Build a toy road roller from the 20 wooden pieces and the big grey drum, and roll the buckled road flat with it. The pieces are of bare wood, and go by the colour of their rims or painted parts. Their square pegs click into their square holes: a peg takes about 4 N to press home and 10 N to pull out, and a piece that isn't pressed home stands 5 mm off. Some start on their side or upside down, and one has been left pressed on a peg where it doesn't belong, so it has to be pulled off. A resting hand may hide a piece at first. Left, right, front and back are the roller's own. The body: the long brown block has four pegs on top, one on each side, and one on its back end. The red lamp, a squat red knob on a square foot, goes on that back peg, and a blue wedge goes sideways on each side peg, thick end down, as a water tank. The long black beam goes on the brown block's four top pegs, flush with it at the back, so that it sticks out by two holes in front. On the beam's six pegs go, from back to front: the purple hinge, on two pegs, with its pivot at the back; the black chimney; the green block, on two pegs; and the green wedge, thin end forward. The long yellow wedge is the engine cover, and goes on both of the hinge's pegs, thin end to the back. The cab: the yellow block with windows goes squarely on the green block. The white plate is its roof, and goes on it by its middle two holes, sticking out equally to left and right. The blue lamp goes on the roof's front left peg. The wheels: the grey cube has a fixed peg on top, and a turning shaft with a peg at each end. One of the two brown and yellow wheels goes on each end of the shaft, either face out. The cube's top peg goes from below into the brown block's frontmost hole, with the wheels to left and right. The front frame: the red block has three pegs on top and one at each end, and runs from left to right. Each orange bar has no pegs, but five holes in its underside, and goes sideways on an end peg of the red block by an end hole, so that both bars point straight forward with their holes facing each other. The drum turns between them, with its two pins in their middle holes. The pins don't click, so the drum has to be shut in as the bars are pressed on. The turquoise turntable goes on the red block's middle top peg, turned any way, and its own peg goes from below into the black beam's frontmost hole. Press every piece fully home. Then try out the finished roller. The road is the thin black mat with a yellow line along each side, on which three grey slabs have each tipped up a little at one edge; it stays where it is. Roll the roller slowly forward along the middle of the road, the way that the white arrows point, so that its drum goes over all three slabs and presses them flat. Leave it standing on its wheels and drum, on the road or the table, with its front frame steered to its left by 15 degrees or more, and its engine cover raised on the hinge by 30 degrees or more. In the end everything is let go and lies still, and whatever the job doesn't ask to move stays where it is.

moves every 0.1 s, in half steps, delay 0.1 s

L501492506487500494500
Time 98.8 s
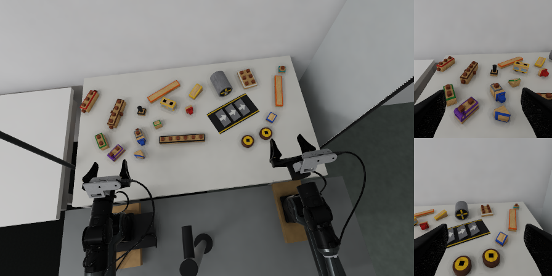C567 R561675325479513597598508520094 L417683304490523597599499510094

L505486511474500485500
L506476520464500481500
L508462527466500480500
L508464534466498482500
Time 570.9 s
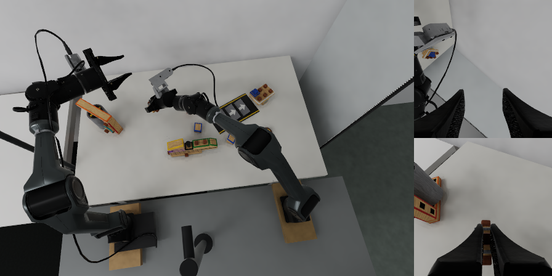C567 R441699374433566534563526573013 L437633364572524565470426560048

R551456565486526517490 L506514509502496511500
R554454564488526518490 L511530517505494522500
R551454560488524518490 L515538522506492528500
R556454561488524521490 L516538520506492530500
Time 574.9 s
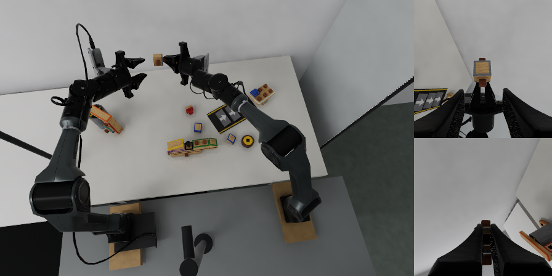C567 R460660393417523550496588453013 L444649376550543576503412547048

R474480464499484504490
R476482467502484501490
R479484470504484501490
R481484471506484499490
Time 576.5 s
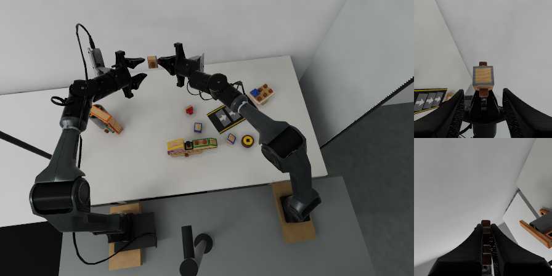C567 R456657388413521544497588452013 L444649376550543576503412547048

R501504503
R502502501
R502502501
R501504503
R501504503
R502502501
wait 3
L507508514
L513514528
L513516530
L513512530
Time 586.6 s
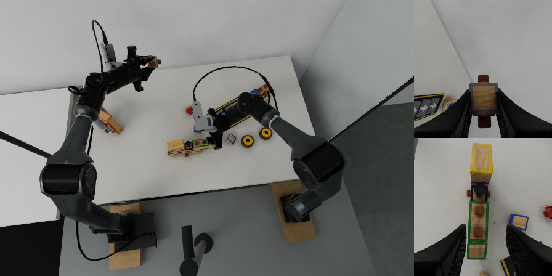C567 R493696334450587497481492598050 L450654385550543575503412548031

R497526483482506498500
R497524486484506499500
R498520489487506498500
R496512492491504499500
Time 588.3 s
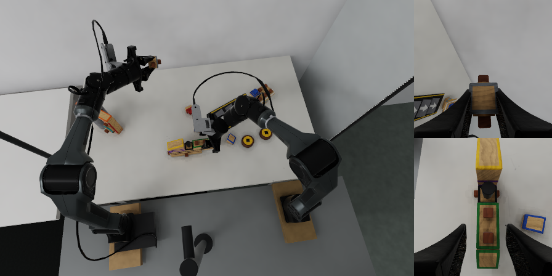C567 R492702331451587491484501599050 L450654385550543575503412548031

R491536503
R492532504
R493528503
R496522502
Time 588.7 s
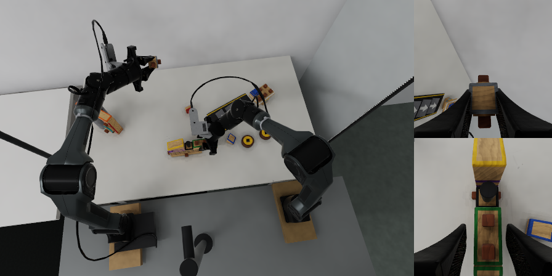C567 R490707331451587491484501599050 L450654385550543575503412548031

R498520503
R498518503
R499520502
R499516502
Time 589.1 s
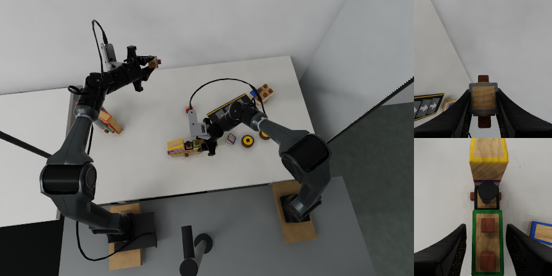C567 R488710331451587491484501599050 L450654385550543575503412548031

R502514501
R502510501
R503508502
R503506502
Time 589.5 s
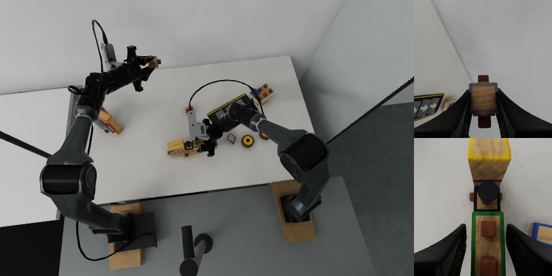C567 R488711331451587491484501599050 L450654385550543575503412548031

R503506502
R503506502
R505506503503500499460
R503504502500500500460
R504502501500500500464
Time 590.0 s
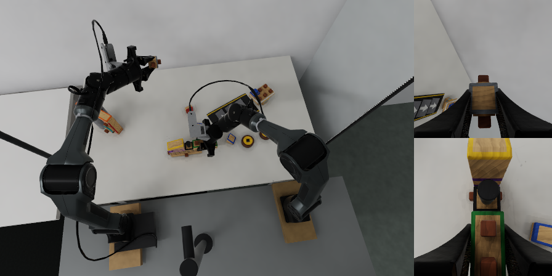C567 R488712331451587492484500599031 L450654385550543575503412548031

R504502501500500500470
R502502501500500500470
R502502501500500500470
hold
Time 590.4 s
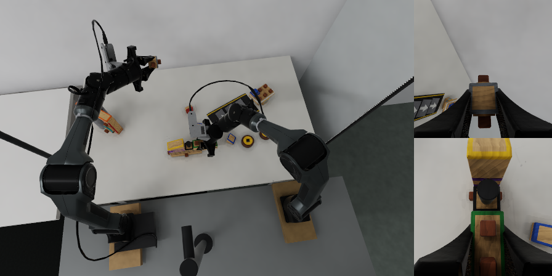C567 R488712331451587492484500599031 L450654385550543575503412548031

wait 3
R506470502501504498490 L510512478491500492490
R509442504499508497490 L520524456482502483490
R509430504499508497490 L524526449480502480490
R519420510502518497490 L531528442478502476490
R526414519507528497490 L533530436474500473490
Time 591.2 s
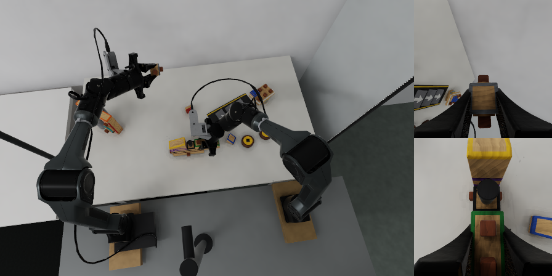C567 R490708331454588492488502599031 L452658379553546572498416555031

R525426521508528498490 L529526445477500477490
R530436524508532498490 L531530442473500475490
R535442523508536498490 L533532436472500474490
R531450523508532498490 L530532443475502476490
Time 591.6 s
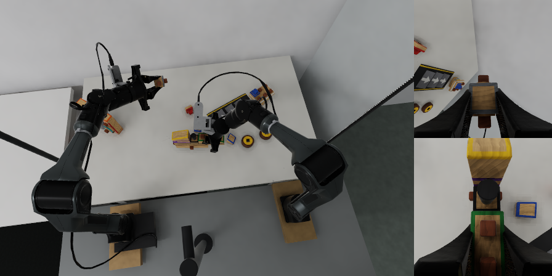C567 R495700333456590501502500600031 L456661369557548567489424564031

R532450531512536501490 L532534437472502477490
R533450541515542503490 L532536433469502475490
R521458538514534504490 L527530448474502478490
R519458551519536508490 L528528451475502479490
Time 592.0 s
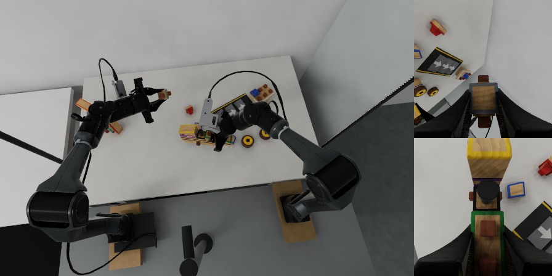C567 R502696334461591509520499598031 L459665359561549562481433572031

R519458563522542510490 L527530448475502479490
R519458573524548514490 L530532441471502478490
R518456581528552516490 L532536437468502476490
R515454586530550520490 L533536436468502476490
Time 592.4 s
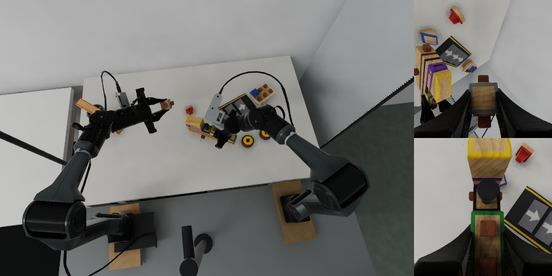C567 R506695338463591520540496592031 L462668350565550558476441577031

R511452589532550524490 L533536436468502476490
R504448589535546528490 L534536434468502476490
R500444591537544531490 L537534433466502475490
R495436588537540534490 L548524445469502477490
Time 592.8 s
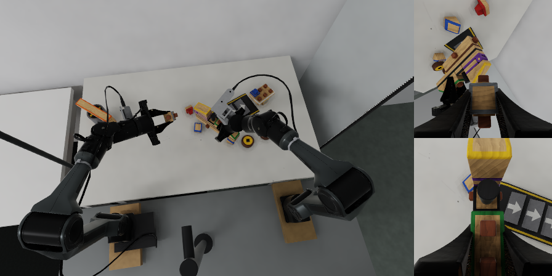C567 R510696345465587534563495578031 L465672341568550553470453583031

R490428584540538538490 L561514459474502481490
R484420578541534544490 L549510477480502487490
R479412572543530548490 L528514490484500492490
R472404561541524551490 L512518496486500493490
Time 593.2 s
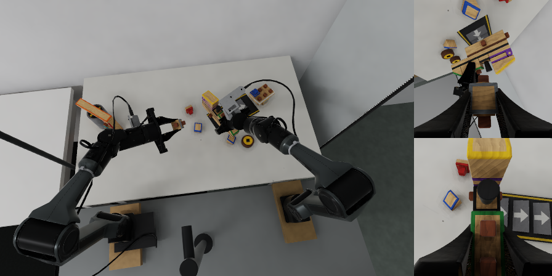C567 R512696353464579549581501559031 L472672335572549549468461586031

R466394555541520554490 L509518497487500494490
R462388542539516557490 L509518497489502495490
R461384537539512561490 L509518497489502495490
R457382525535506566490 L508518496489502495490
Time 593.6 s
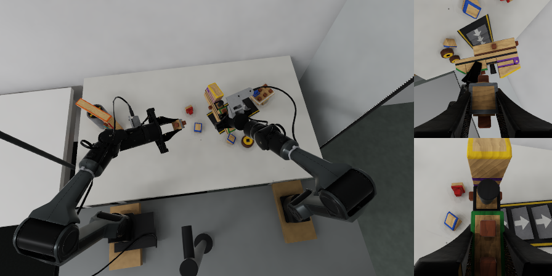C567 R512694356458569559588515545031 L472672335572549549467462586031

R447378511534498568490 L508516496491502496490
R441376495530490568490 L505512496492502497490
R438374485527488568490 L504506498
R437374473525482567490
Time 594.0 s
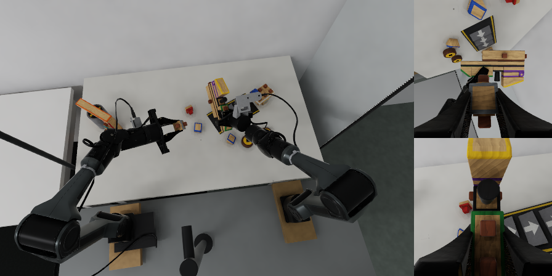C567 R511691357449558564586533538031 L473674334573550547466466588031

R435376464522478568490
R434376454521474566490
R434378447518472567490
R437380439514468567490
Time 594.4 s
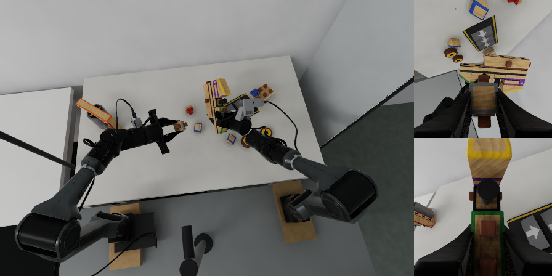C567 R507687353437546563575555535031 L473674334573550546467467588031

R440382434512466565490
R445386430510466562490
R450390434510468557490
R453394440512468551490
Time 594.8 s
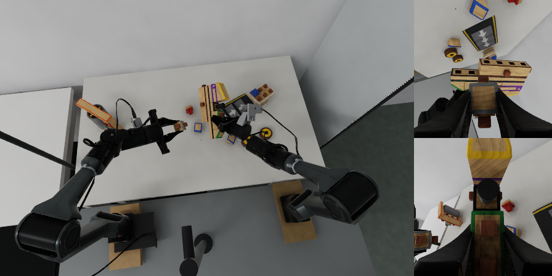C567 R503683345424533556557575533031 L473674334573550546467467588031

R457398452518472541490
R460402455520474539490
R464404457519474537490
R465406455517474535490
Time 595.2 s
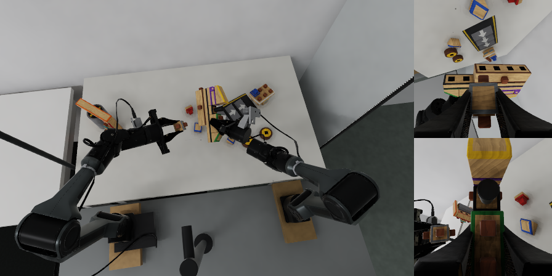C567 R502681342419528552549581532031 L473674334573550546467467588031

R463408454517474535490
R468408455517476535490
R468406455517476535490
R468408457518476534490
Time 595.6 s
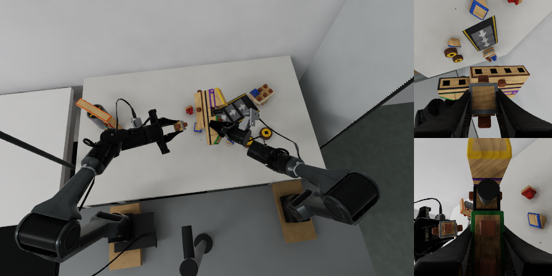C567 R501680339417525549543586529031 L473674334573550546467467588031

R468410462523478530490
R470410466525478528490
R470412469526480527490
R471414471524480525490
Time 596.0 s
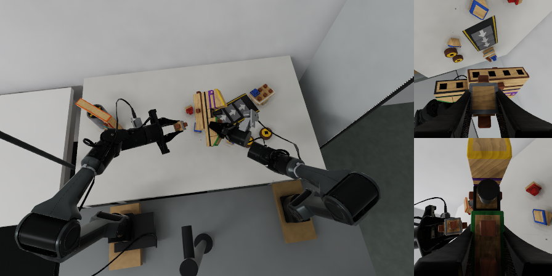C567 R501679338415523547539587528031 L473674334573550546467467588031

R471416471525482524490
R473420475523484523490
R481430482519488522490
R487444484514490519490
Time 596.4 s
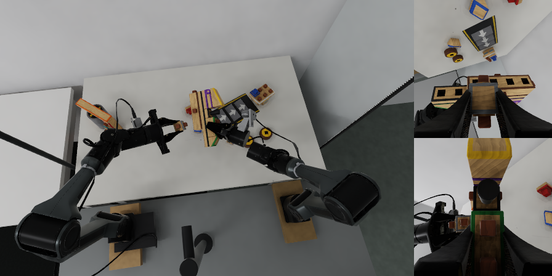C567 R498674336412516544533587536031 L473674334573550546467467588031

R493460488510494514490
R497476493506496509490
R499488497
R500494500
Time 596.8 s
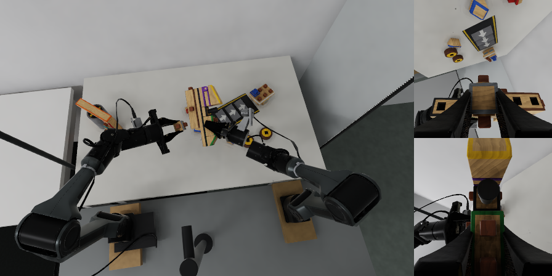C567 R497669334410509542528587540031 L473674334573550546467467588031

hold
R501502503
R501502503
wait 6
L504502501
L509504501501502498490
L513502502
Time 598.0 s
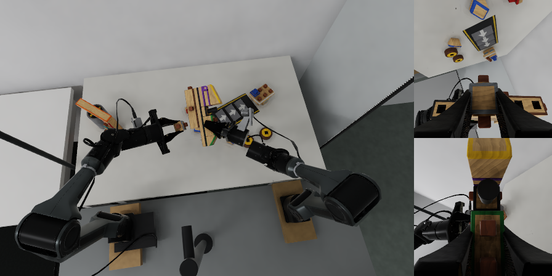C567 R497668334409508541527587541031 L474674334573550546467467588031

L516500505
L513498506
L507498507
L503498507
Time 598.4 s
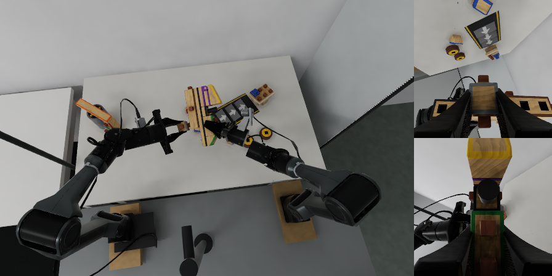C567 R497668334409508541527587541031 L477674334575549545468468589031

L503498507
L503498507
L503498507
L503498507
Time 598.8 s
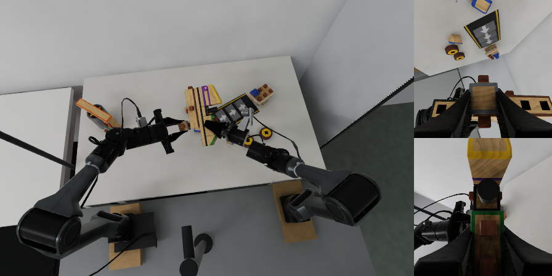C567 R497668335409508542527587541031 L477674334574549545468467589031

L504496505
L504494501
L505492496
R498502496 L506492492
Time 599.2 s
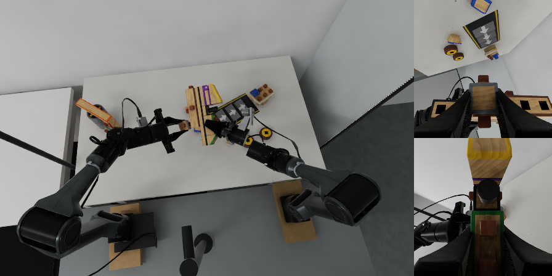C567 R497668335410508542527587541031 L478674335574549546467468589031

L507490490
L506488487
L507486483
L507488486
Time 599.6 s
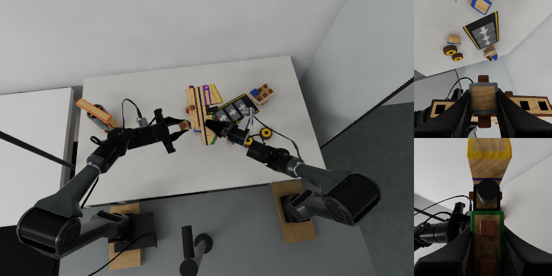C567 R497668335410508542527587541031 L478674335573550546465468588031

L507488486
L507490486
L507490486
L507490486
L507490486
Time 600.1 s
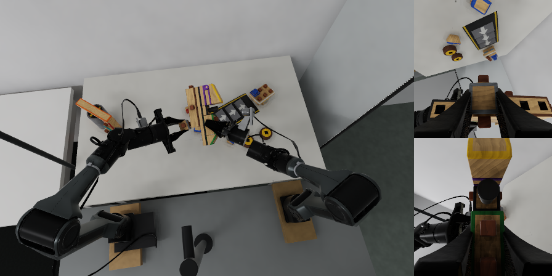C567 R497668335410508542527587541031 L478674335573550547465468588031

L506492487
L508494488
R502504501 L508496491
R502506501 L508496491
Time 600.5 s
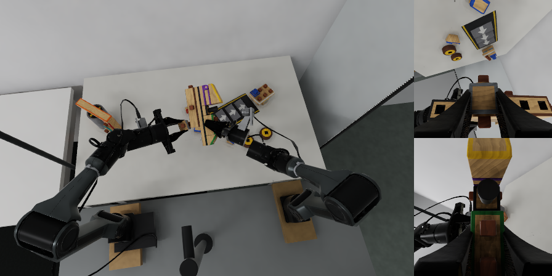C567 R497668335409507542526587541031 L477673334572550548465467587031

R501506503 L508496491
R501506503 L508492488
R502506501 L507486486
R502506501 L509488487
R501506503 L509490489
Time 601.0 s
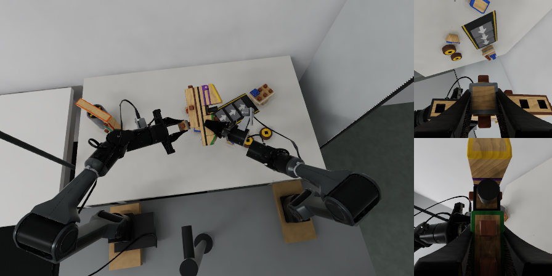C567 R497667334409507541525587542031 L477672334572550548465467587031

R502506504 L506496494502512497490
R504506505 L506496499505516496490
R504506505 L506496502508524491490
R503506507 L507498504509528489490
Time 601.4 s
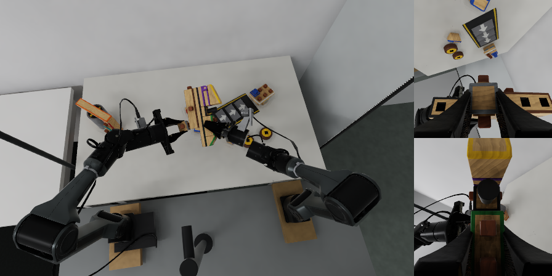C567 R496667334409507541525587542031 L477672333574549546468465588031

R503506507 L508500506509530487490
R503504507 L507500507509528487490
R504504505 L506498506506522487490
R502502504 L505496503504518491490
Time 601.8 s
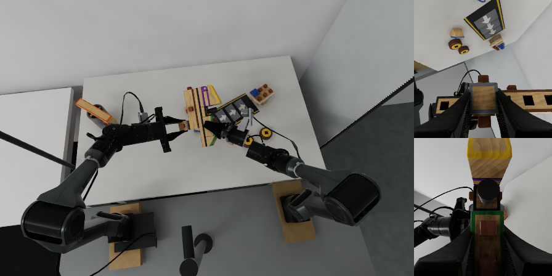C567 R496668334409508541526587542031 L478673334582544537479462590031

R497506498497498498490 L513488494502514489490
R491512489498496496490 L524478485502514487490
R485518483497492493490 L530470479502516487490
R481524478497490491490 L539464473501518484490
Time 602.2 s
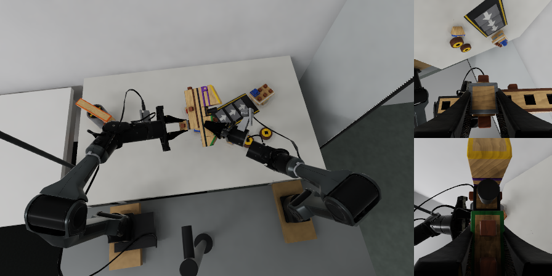C567 R497668334409508541527587541031 L478673335584542534483461590031

R483522479496492492490 L535464475504516479490
R483522482497492493490 L533466476507514476490
R484522480497492493490 L531464475504520479490
R483520479497490493490 L529464474501528484490
R483520479497490493490 L533464472500526493490
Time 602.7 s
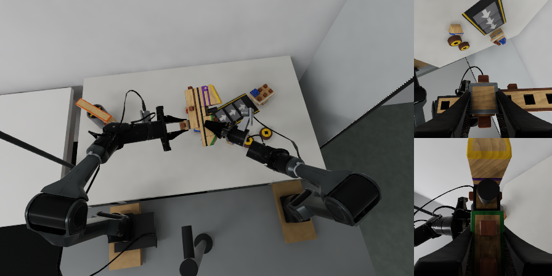C567 R497668334409508541526587541031 L479673335586539533483461591031

R483522482496492492490 L530466472498520499490
R484522480498492492490 L530470472502510497490
R484522480501492491490 L530470472506502494490
R483522479502492489490 L528470473504504483490
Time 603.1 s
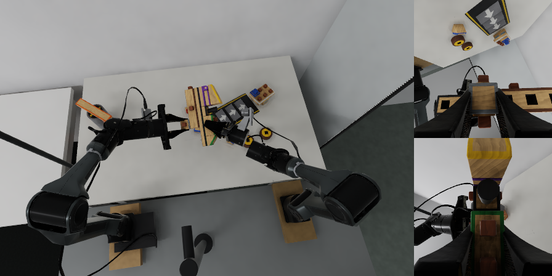C567 R497668334409508541526588540031 L479672335584543533484463591031

R483522479499490490490 L525470476501510477490
R489516488497494493490 L518478483500510481490
R493510493498496496490 L513482487499510487490
R497506498499498497490 L510484492499508490490
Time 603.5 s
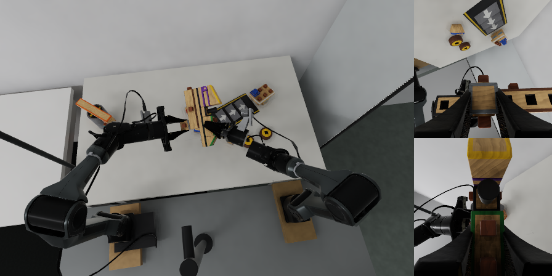C567 R496668334409508541526587541031 L479673335584541535481462590031

R497506498 L510484492499508490490
R497504498498500499490 L506488494500506493490
R500502500 L503492499499506494490
R502498504500502500490 L499494502499504494490
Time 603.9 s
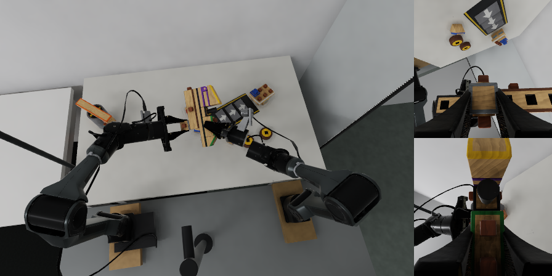C567 R496668334409508541526587541031 L479673335584541535481462591031

R504496505 L495498504499504497490
R506492509501504503490 L491502506500502500490
R506494509 L491500506
R506494506 L492502504
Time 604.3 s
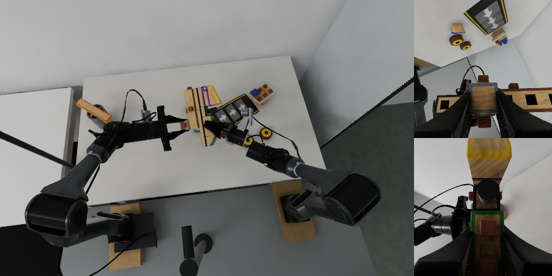C567 R496668334409508541526588541031 L479673335585541534482462591031

R506494506 L492502504
R506494506 L492502504
R506494506 L492502504
R506494506 L492502504
R506496506 L492502504
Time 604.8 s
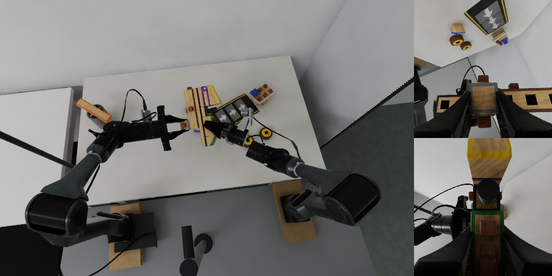C567 R496668334409508541526588541031 L479673335585541533483462591031

R506496506 L495502504
R504496505 L496502502
R504496505 L496502502
R504496505 L496502502
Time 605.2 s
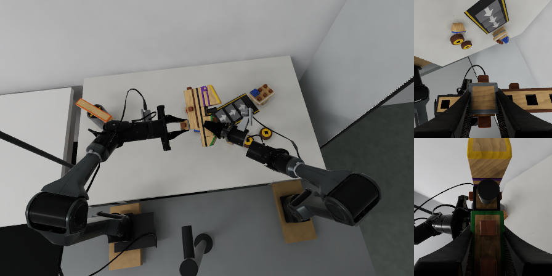C567 R496668334409508541526587541031 L479673335585540533483462591031

R504498505
R504498505
R502498501 L500500500
R498500499500500500490 L503500499498500499490
R498500496 L504500498
R496502495 L505502496
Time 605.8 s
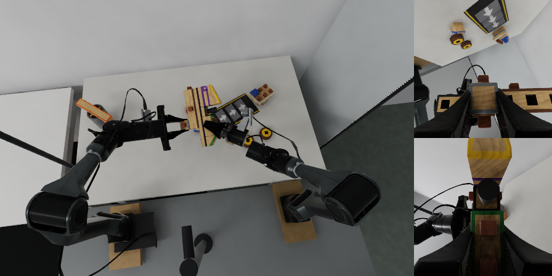C567 R496668334409508541526587541031 L479673335586540533484462591031

R496502495 L504502498
R496502495
R496502495 L504502498497500501519
R497502493 L504502498497500501519
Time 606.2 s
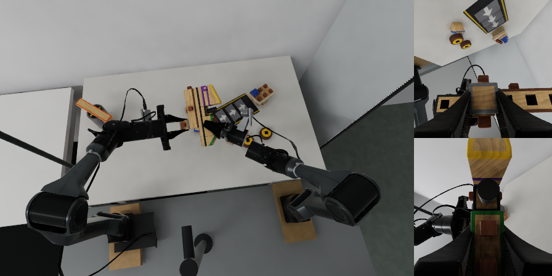C567 R496668334409508542526587541031 L479672335586540533483462591032

R497502493 L504502498497500501515
R493498486502492501490 L502502501
R490494482503490502490
R489492483503492502490
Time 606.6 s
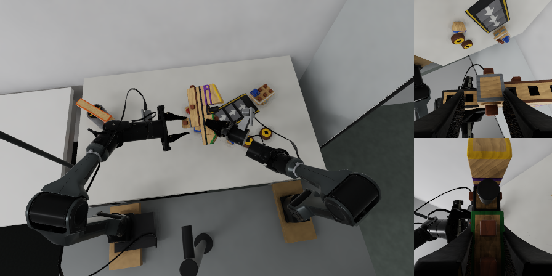C567 R497669336411510544529588539031 L479673334586540532484462591048

R493492486503492502490
R494494491 L473490497
R496496492 L448478492
L429468480
